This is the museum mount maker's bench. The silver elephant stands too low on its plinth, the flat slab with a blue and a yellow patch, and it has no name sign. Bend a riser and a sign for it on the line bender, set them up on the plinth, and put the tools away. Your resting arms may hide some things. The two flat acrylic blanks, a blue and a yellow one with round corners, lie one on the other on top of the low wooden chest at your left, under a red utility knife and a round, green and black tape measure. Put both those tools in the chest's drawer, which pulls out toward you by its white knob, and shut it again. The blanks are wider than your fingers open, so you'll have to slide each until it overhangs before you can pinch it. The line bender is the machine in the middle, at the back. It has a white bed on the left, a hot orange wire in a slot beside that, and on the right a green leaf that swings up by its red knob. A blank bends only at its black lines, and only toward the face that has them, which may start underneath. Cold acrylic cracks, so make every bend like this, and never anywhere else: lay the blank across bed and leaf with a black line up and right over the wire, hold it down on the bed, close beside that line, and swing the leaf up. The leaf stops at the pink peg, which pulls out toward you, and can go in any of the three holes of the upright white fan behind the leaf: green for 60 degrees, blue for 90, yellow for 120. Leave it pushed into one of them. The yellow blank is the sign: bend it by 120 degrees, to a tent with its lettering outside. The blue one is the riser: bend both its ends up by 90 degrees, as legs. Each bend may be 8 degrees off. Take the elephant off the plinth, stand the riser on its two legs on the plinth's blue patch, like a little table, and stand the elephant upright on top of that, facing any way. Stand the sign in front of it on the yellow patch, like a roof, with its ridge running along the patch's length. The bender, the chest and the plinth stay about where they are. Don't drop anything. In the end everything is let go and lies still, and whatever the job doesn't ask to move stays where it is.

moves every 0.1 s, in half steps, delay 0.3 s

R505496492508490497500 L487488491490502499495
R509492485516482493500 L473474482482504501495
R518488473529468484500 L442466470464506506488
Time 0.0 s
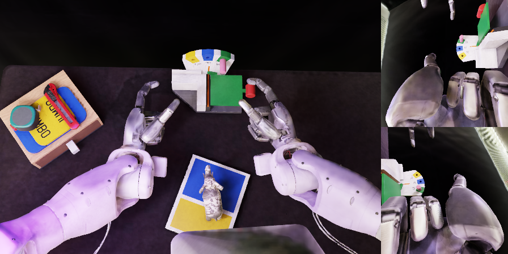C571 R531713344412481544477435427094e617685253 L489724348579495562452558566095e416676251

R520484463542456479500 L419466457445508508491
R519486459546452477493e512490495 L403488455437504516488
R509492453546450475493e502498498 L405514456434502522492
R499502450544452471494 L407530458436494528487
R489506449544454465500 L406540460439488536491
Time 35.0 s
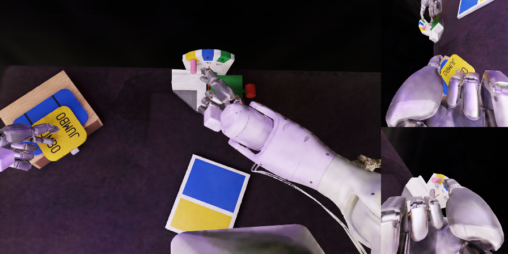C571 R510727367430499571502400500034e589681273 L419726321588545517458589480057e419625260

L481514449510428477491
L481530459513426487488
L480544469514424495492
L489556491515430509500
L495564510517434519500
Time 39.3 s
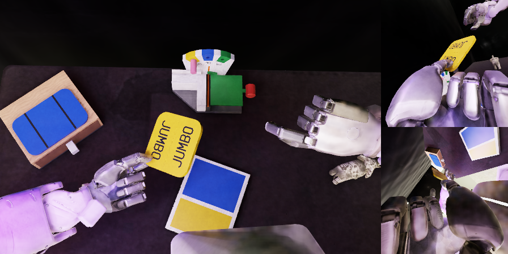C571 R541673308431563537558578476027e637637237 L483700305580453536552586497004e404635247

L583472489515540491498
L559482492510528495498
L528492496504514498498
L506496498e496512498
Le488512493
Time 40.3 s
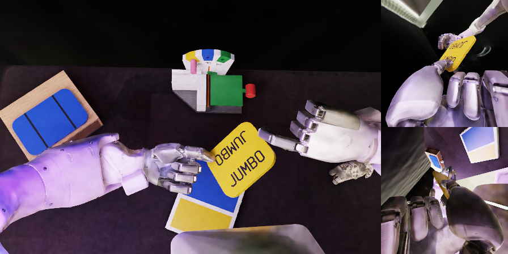C571 R538673306434563540562576481027e637637237 L514689300579441482556581482005e420641265

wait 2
R486514507502496502500
R469528514504494502500
R463532516504494500500
R465530516
R469526514e484518535
R473522512e488524527
R487512507500498502474
R496502500500498502474
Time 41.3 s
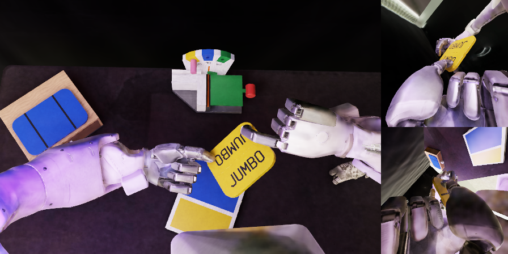C571 R532680310432562539562577485027e632636247 L514690300579441482556581482005e420641265

hold
hold
hold
hold
hold
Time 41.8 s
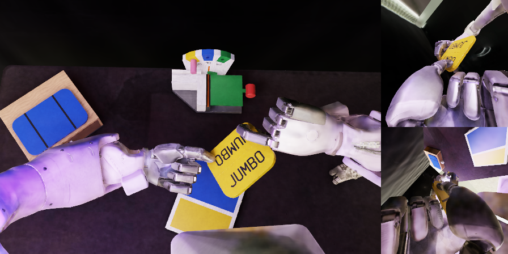C571 R528683311431562538561578485004e630639250 L514690300579442481556581482005e420641265

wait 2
L500500500500500500523
L500500500500500500523
L500500500500500500515
L500500500
L500500500
L500500500
L500500500
hold
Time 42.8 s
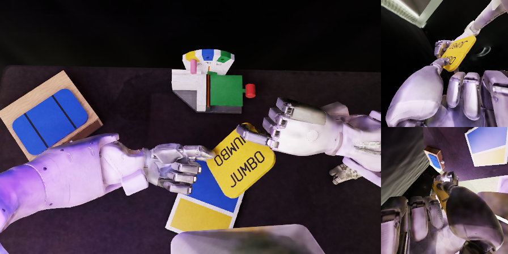C571 R528683311431561538561578485004e630639250 L514690300579442481556581482022e420641265

hold
L486514505
L469526508
L435540508496490504500
L407548510493482508500e441530448
Re506518496 L393548513489464517500e419516420
Re506522494 L387544515482448525500
R510506505490506505499 L396552529484444529500
R518510507479512515499 L405564542488446533500
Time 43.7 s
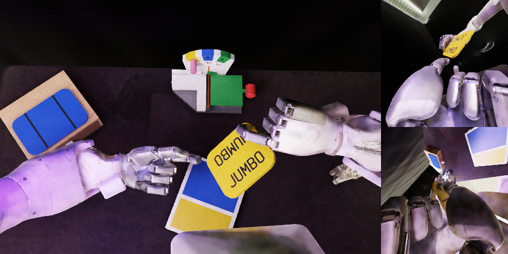C571 R528683311431561538561578485004e630639250 L502697302581443488555582484022e414645260

R523520512462522528499 L415572548489446541500
R527528514447530537499 L420576553489446545500
R513538515441532538499e509550491 L428572551491450547500
R497544518439532538499e500554502 L435568550491454549500
R485546517439530540499 L454548535494468536500
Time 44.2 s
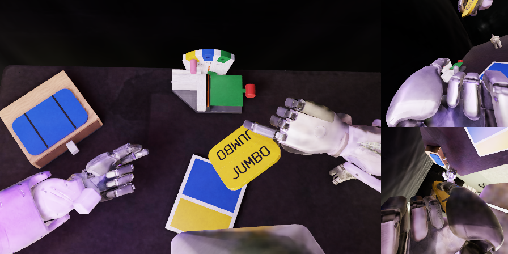C571 R531684312427559535549580467004e632644248 L475714312588472539533594495022e401642242

R477544515439530540499 L470532522496480524500e505508510
R473542512439528540499 L485518511499490514500e502508502
R471540512439526540499 L498506502
R469536512437526540499e483558511
R467534512437526542499e482564505
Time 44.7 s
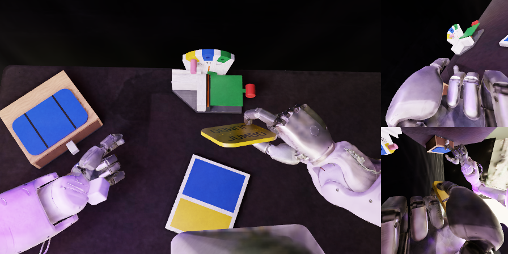C571 R529694317417548528504556417004e631654250 L460729323572505569498600494022e401642243

R469536512437524542499
R469534512437522542499
R469530512439522542499
R471528512439524544499
R471530514439524544499e472566492
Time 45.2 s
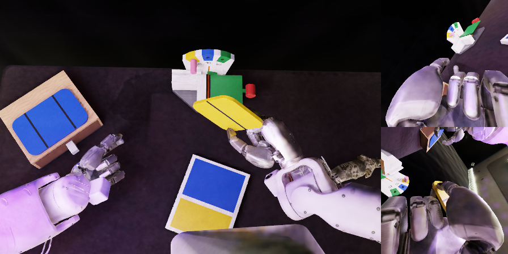C571 R519704322408529527468487406004e624668255 L460730323571506570496600494022e401642243

R473530514439522544499e471566488
R475528514439522546499
R477528517439524546499
R479528519441524546499
R481528519441526546499
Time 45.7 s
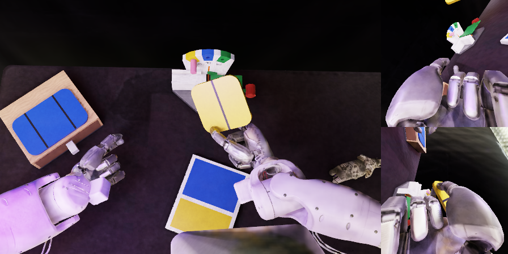C571 R512712326407513535466431436004e617681256 L460730323571506570496600494022e401642243

R476552530449522541499
R469576544458520535499
R484584565477512520499
R498584584495506508499
R511556577502504504499
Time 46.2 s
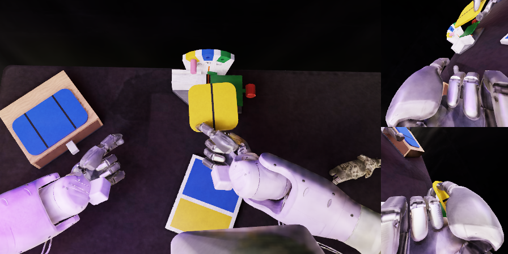C571 R504726333414501551495400495004e604696255 L460730323571507570496600494022e401642243

R508528559
R512510535
R511502511
R512502505
R512502505
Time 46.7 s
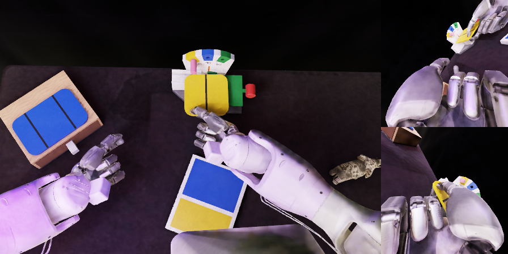C571 R502741349415500553501400501004e590699260 L460730323571506570496600494022e401642243

R512500505
R514500505
R510500503
R504500502
R502500502
hold
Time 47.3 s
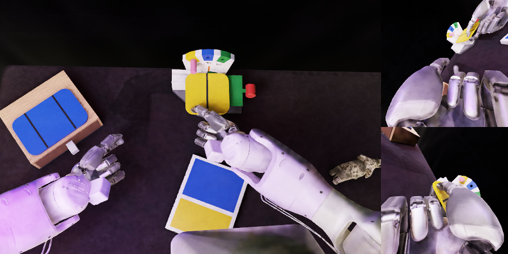C571 R503741350416499554502400501004e590699259 L460730323571507570496600494022e401642243

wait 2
R500502498500502498499
R498506496
R498506498
R500504500
R500504500
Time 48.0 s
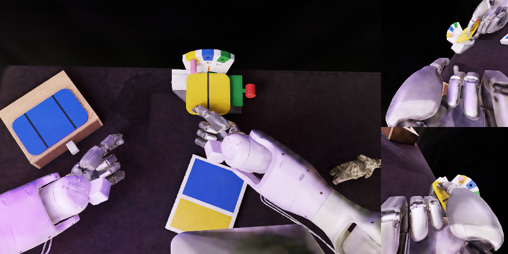C571 R503741350416499555502400501004e590699259 L460730323571507570496600494022e401642243

R500504500
R498504498
R498506498
R500506500
R500504500
